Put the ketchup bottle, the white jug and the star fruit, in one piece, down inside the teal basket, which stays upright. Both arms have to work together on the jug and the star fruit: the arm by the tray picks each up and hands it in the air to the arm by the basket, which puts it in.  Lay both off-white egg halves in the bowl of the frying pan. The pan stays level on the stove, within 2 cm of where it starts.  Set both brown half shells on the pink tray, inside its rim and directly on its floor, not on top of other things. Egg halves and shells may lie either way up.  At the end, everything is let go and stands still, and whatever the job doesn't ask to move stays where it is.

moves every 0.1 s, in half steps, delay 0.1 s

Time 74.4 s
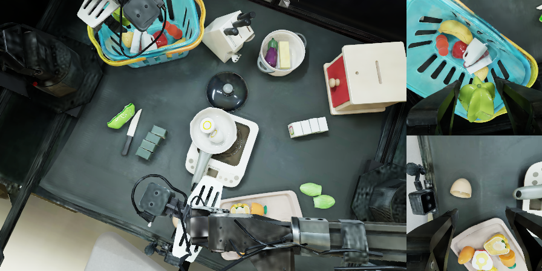C581 R498652230477597499539510592060 L465635334512599503436511424045

R480520469500500477500 L478508527493504520500
R485514472500500483500 L483506522493502515500
R487508477499500487500 L491504510495502510500
R488506481500500489500 L497502503498500505500
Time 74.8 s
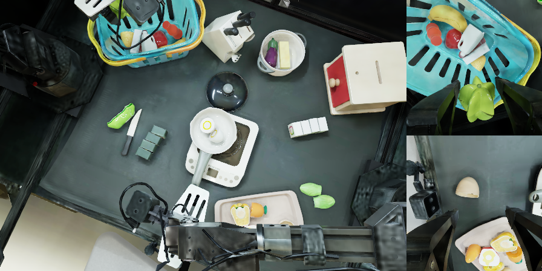C581 R495656226491600499540505591060 L461636338503600501434502425045

R489502483501498491500
R489502483501498491500
R488502481499498492500
R489502483499500492500
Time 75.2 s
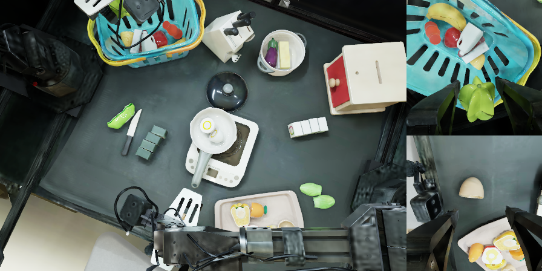C581 R494659224498600499540502591060 L461636339502600500434502425045

R491500486
R493494488
R496492489
R496490491
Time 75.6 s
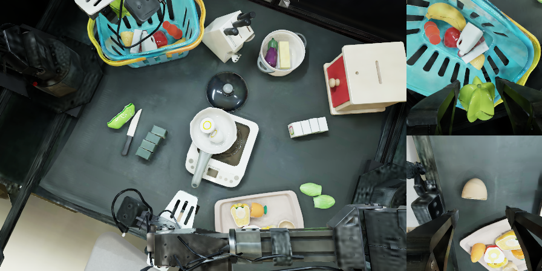C581 R493660223501600499541500591060 L461636339501600500434501425045

R496490491
R496490491
R497492493
R497492493
R497494497
R499496498
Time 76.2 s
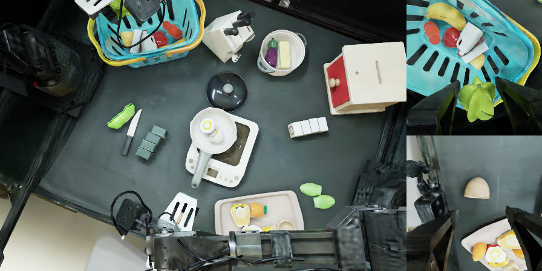C581 R493659222501600499540501591060 L461636339501600500434501425045

R498496501
R498496501
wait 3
R498506501502510499500 L500522500
R496516500502518499500 L500544500
R495536498499520498500 L499566498
R496552500499518498500 L497576499
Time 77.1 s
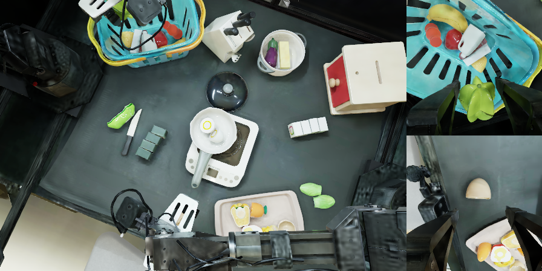C581 R492660222500600499547501588060 L462640339502600500434502425045

R498560501499512498500 L495580498
R504566500501506497500 L493580498
R507566502 L493572498
R509562501 L493560498
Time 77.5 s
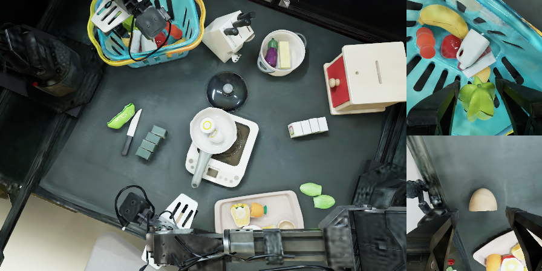C581 R490667222499600499553502585060 L463653339502600500434502425045

R511546502 L492544497
R511530502 L490534495
R510520503 L492526497
R510518503 L492526497
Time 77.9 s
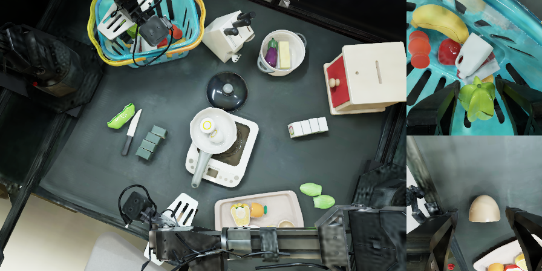C581 R490672222499600499553502585060 L463659339502600500434502425045

R510518503 L490526495
R509514501 L490526495
R504508500 L490518495
R502504499 L492512497
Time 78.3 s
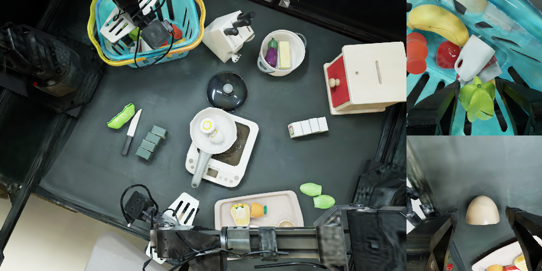C581 R491673222500600499553501585060 L463662339502600500434502425045

L490508495
L490508495
R500500500499500498460 L490508495499502503514
R500500500500500500460 L490508495499502503510
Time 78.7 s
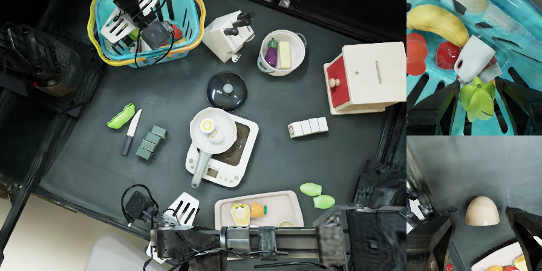C581 R492674222501600499553500585053 L463663339502600500434502425047

R498498501500500500460 L492506497499500503505
R496496500499500503464 L497502497
R498496501500500500464 L499502498
R497496499500500500464
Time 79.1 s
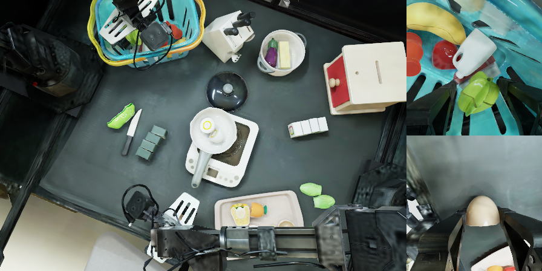C581 R492674222501600499553500585037 L462663339501600500434501425055

R498478501 L498480501
R497462499 L500458500
R496442500 L505436502
R494426500 L510424505
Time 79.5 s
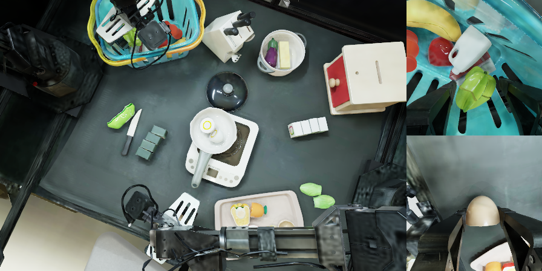C581 R492672222503600499553499585037 L460660338499600499434498425055

R493420498 L510420505
R493424498498500507490 L508420503
R496448500 L510426503
R494464500 L510436503
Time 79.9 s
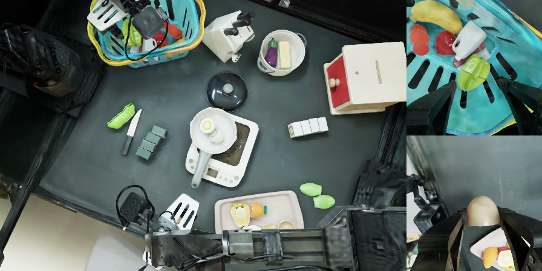C581 R492664222503600499553499585037 L460649338499600499434498425055

R494476500 L508446503
R494476502 L508458503
R494480502 L510464503
R494480502 L508468503
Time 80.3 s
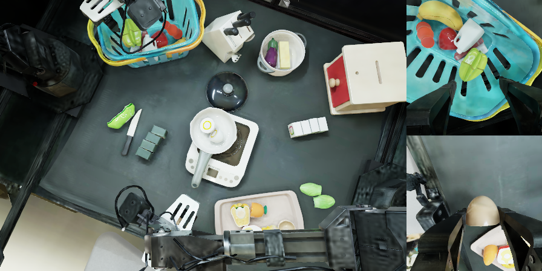C581 R492662222503600499553499585037 L460642338499600499434498425055

R496482501 L508470503
R496488501 L508470503
R498494501 L508470503
L508468503
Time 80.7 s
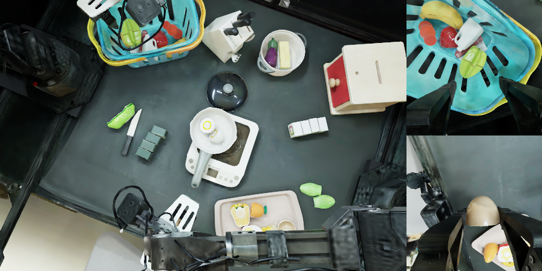C581 R492660222501600499553500585037 L460638339499600499434498425055

L508474503
L507480502
L507486502
L508486503
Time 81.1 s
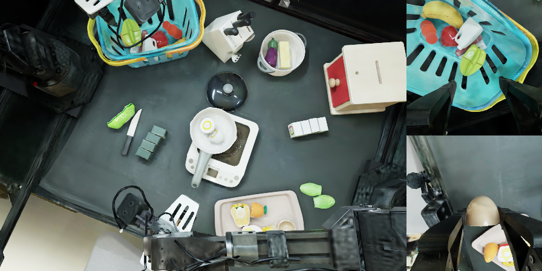C581 R492660222501600499553501585037 L460636339499600499434498425055

L508486503
L507486502
L505490502
L504496500
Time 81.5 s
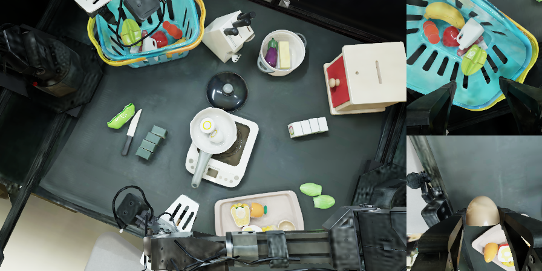C581 R492660222501600499553501585037 L461635339500600499434500425055

L503496501
hold
hold
hold
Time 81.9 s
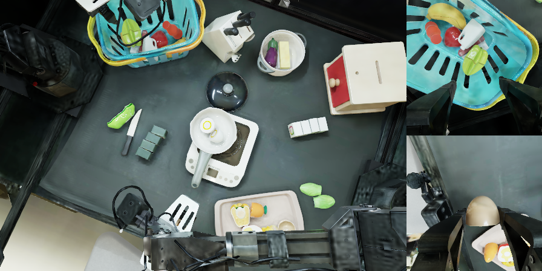C581 R491660222501600499553501585037 L461635339501600500434500425055

hold
R522494502
R543488505502502499490
R566486509501504497490
R576490510501506497490
R583494511501508497490
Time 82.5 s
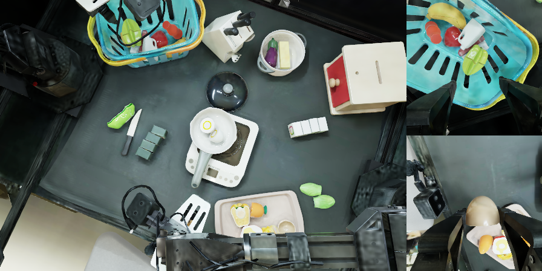C581 R498656222500600499553501585037 L461635339501600500434500425055

R584496513500508496490
R586502512500508496490
R587508514500508496490
R587512514500508496490
